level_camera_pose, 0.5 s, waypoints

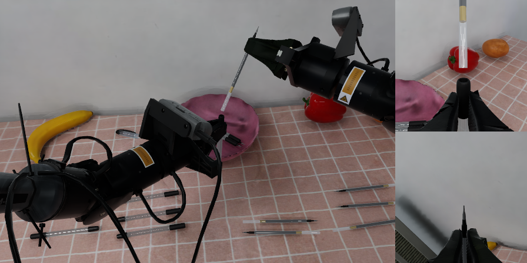R 69 267 434, -77 -4 63, 47 63 62, 4. L 6 378 379, 74 18 64, 66 -7 -75, 8. Camera 557, -5 71 70, 100 7 0
R517567358423496563547563562004 L501594345574518564566493425008

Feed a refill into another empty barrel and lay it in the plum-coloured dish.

R516568357423496563547563562000 L501594345574518564566493425000
